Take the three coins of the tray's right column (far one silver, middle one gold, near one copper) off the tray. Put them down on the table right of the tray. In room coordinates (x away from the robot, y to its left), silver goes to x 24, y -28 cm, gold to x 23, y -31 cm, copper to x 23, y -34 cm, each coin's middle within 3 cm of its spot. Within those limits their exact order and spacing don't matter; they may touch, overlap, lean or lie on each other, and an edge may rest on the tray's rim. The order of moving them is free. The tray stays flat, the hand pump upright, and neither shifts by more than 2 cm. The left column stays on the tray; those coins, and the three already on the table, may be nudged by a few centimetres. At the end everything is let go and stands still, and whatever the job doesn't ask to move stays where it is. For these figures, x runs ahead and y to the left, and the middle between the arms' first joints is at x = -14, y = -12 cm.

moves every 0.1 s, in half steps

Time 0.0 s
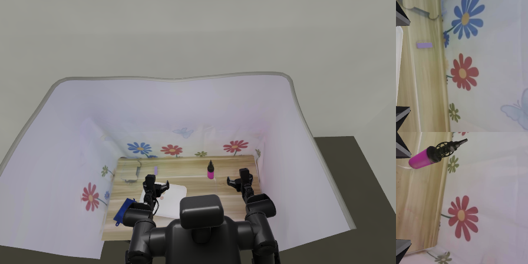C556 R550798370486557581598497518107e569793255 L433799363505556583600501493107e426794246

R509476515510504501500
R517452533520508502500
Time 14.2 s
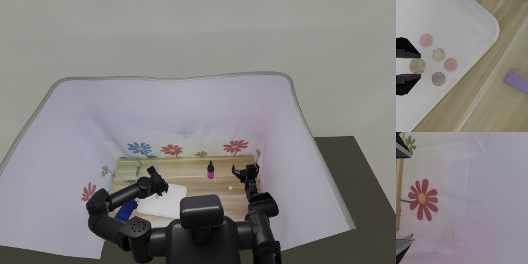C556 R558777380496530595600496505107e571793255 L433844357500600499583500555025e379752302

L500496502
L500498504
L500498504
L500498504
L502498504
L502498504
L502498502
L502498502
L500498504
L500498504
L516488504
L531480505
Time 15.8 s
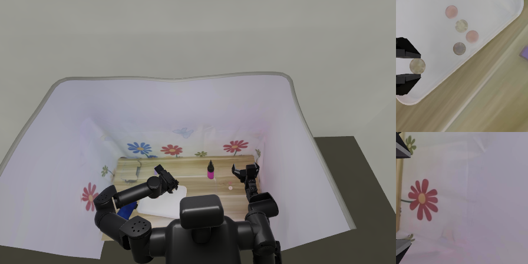C556 R558777380496530595600496505107e571793255 L454838360507600502575493566025e385758308

L641494507502468474490
L639498507501466472490
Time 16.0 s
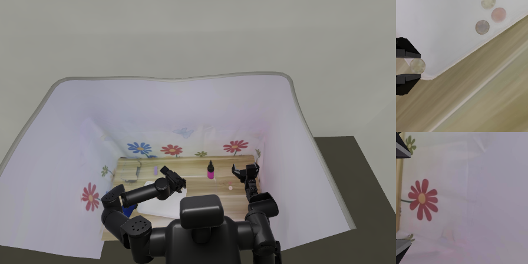C556 R558777380496530595600496505107e571793255 L468837361516599504565486575025e392763311

L637500505501462472490
L641498505501460470490e586582496
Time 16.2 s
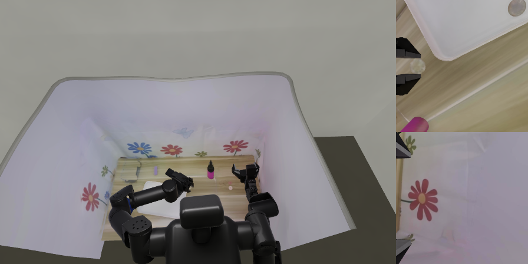C556 R558777380496530595600496505107e571793255 L482837362525596509552479583025e400770312

L641498503501460468490e595584485
L639500503501460468490
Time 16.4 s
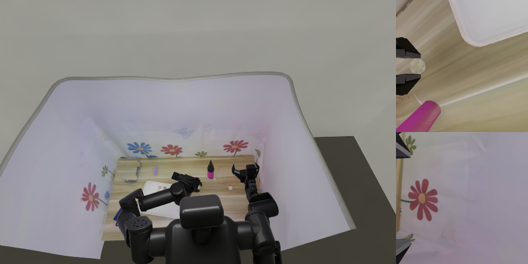C556 R558777380496530595600496505107e571793255 L496837363535593514536473589025e410778311

L637500503499462472490
L637500503500466474490
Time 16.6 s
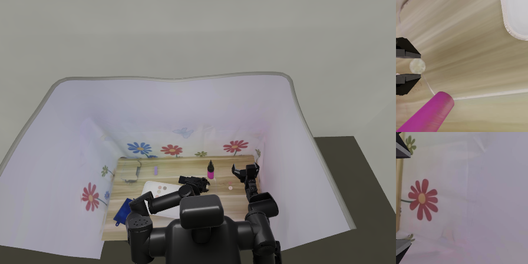C556 R558777380496530595600496505107e571793255 L510837364541589520521469593025e421784310

L631504506500472478490
L623508505498476482490e622534470
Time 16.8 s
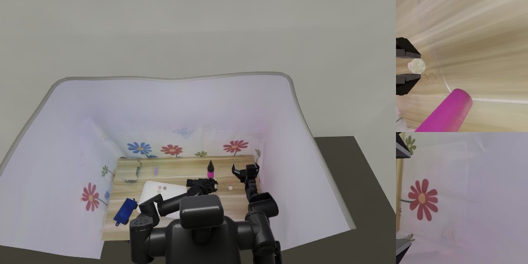C556 R558777380496530595600496505107e571793255 L523837365546585525510468594025e433788308

L603520504499484490490e604520476
L586534498497492494490
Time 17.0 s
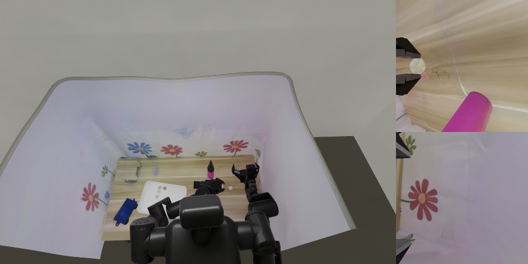C556 R558777380496530595600496505107e571793255 L534839366547584527504467594025e443790306

L556542501
L538542498
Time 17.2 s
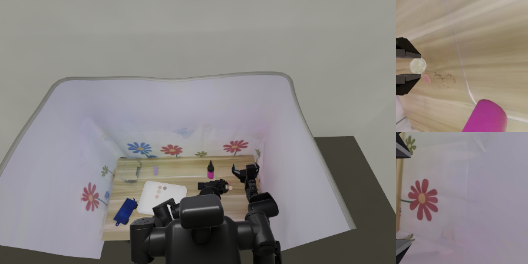C556 R558777380496530595600496505107e571793255 L539844365548584527503468595025e448790306

L518534500
L507520507
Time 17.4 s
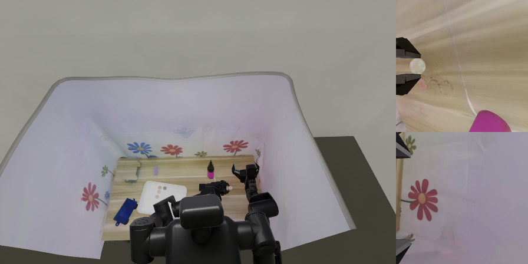C556 R558777380496530595600496505107e571793255 L541847365548584527503468595025e448788309

L503508506502500502514
L502498502500500500513
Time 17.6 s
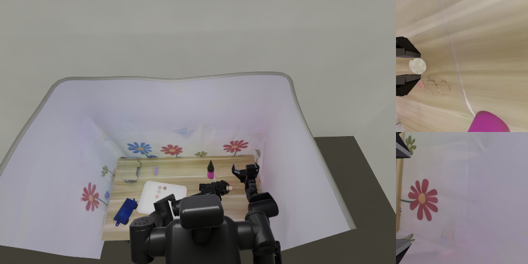C556 R558777380496530595600496505107e571793255 L541848366547584527503468595030e448787310

L502496500500500500509
L502496502
